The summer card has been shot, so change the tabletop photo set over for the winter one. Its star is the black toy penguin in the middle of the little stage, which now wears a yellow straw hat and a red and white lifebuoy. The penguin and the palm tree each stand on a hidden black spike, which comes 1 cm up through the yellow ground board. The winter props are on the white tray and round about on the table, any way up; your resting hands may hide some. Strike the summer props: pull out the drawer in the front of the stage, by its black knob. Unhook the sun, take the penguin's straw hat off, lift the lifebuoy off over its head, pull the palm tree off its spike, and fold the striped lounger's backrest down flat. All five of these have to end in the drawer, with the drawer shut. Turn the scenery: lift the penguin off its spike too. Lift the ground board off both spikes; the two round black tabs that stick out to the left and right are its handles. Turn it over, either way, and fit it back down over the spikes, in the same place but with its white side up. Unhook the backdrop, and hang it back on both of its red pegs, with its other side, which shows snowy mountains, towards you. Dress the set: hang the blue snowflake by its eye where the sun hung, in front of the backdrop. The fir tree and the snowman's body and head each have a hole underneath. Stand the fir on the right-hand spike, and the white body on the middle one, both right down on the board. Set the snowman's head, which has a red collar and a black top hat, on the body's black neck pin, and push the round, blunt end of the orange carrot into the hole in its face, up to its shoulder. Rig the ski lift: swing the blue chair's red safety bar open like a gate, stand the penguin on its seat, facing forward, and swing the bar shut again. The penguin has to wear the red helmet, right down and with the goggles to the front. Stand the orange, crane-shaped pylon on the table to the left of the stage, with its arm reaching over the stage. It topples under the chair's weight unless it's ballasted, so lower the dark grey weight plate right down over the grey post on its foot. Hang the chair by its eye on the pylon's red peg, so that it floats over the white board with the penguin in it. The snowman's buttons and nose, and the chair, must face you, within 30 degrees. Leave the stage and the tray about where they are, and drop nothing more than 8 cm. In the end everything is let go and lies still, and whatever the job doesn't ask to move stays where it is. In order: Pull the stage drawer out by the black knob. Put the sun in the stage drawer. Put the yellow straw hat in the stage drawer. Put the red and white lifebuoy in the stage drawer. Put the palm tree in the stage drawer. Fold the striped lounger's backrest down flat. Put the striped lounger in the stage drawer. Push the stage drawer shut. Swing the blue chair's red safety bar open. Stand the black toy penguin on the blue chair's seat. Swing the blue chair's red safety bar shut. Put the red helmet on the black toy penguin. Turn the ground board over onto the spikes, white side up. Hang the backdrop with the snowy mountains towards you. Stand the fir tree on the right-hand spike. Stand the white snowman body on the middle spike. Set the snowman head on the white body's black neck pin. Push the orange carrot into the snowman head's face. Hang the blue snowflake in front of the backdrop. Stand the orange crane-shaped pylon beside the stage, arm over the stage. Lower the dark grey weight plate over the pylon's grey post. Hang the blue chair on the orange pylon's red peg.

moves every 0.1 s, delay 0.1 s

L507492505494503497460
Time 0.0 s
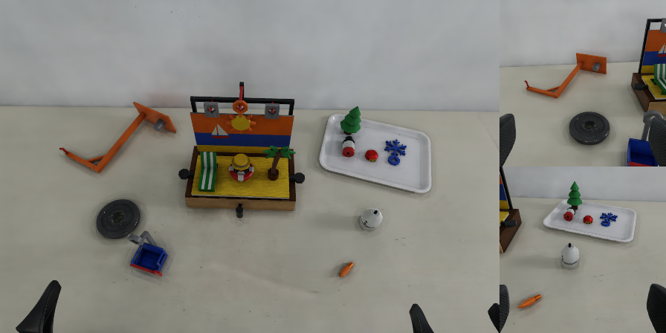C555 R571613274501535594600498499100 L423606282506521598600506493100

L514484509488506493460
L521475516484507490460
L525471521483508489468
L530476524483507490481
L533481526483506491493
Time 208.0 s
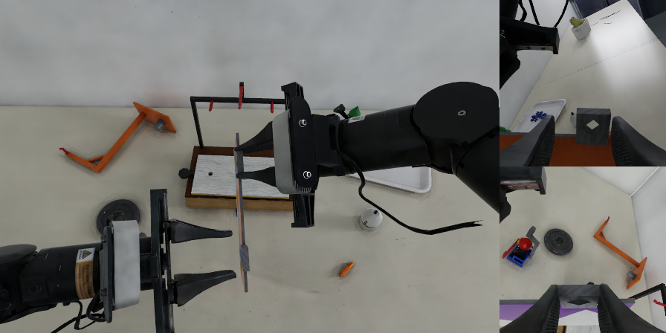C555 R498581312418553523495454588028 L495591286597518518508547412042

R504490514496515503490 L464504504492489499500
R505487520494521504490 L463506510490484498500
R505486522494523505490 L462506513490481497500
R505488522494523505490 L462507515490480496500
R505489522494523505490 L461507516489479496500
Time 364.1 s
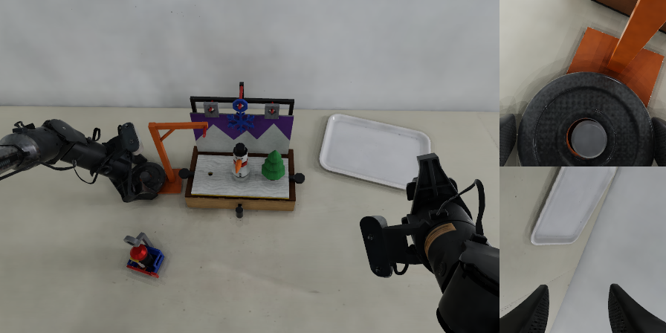C555 R566600311530557576472429564043 L442655355547586522539502408098

L486468483498498501500
L491462475497493501460
L498457468497489500460
L502452462497484499467
L504450460498482499486
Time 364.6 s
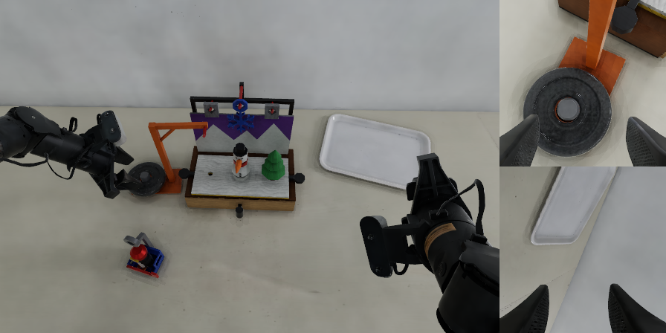C555 R566600311530557576472429564043 L439638347545586525545502411060

L507451458499480500495
L509453456499478500500
L508463458499479500500
L507472461499480500500
L505481466499482501500
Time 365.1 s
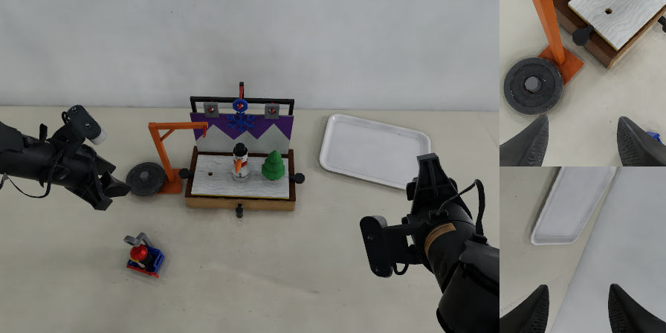C555 R566600311530557576472429564043 L443618329538586534567500426051

L505488465500481501500
L505493463500480500500
L503497470500483500500
L503503470500483500500
L504506471501483500500
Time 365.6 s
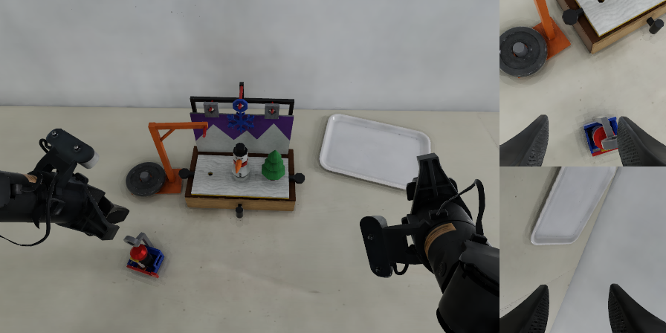C555 R566600311530557576472429564043 L445613314530586540582499442051

L503506476501486500500
L502507481501487500500
L502506485502489500500
L502506486502490500500
L501505489502492500500
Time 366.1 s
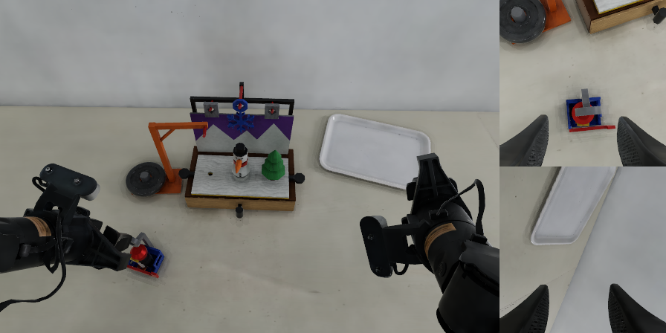C555 R566600311530557576472429564043 L447617302521587544591499459051

L500506494502494500500
L501507499502495500500
L501507501502496500500
L501507502502497500500
L501508502
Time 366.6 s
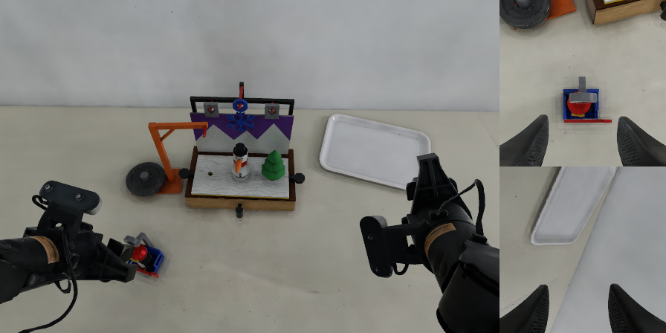C555 R566600311530557576472429564043 L448619299518587546594499466051

L502509501501498500500
L501507502
L500504502
L500502502
L500502502
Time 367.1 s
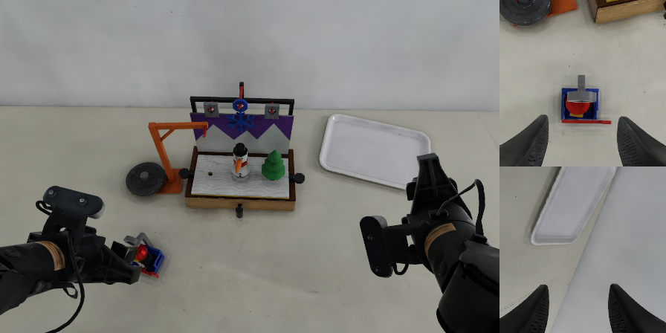C555 R566600311530557576472429564043 L448621299517586547595499468051

L500502502
L499502502
L500502502
hold
hold
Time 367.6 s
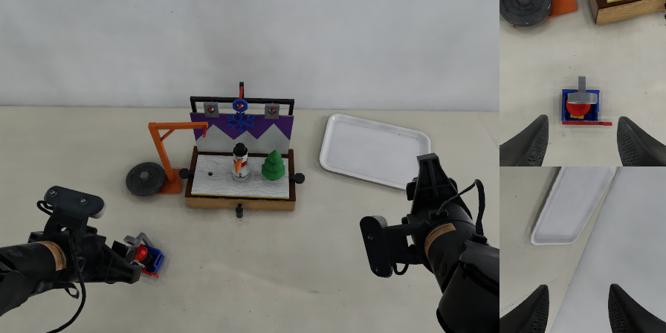C555 R566600311530557576472429564043 L448622299517586548595499468051

hold
hold
L501505504
L502510508
L503514510
L502513509
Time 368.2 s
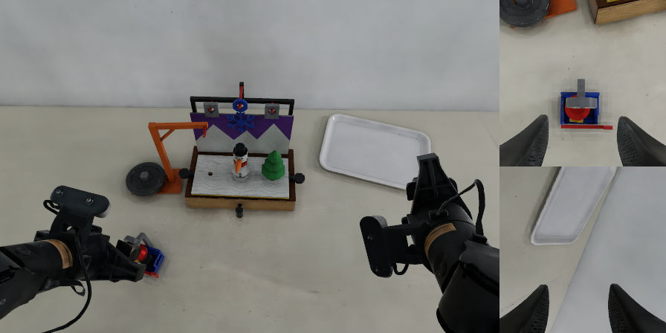C555 R566600311530557576472429564043 L449624301517586547595499468051

L500511508
L500508507
L499507506
L499507506
L498506504
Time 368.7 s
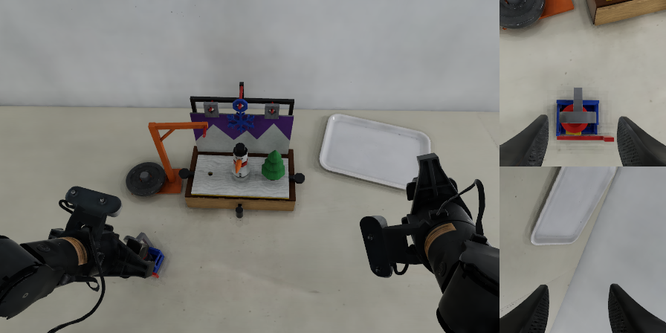C555 R566600311530557576472429564043 L450628303517586547594499467051

L498505504
L498504504
L498503504
L498503503
L497502502
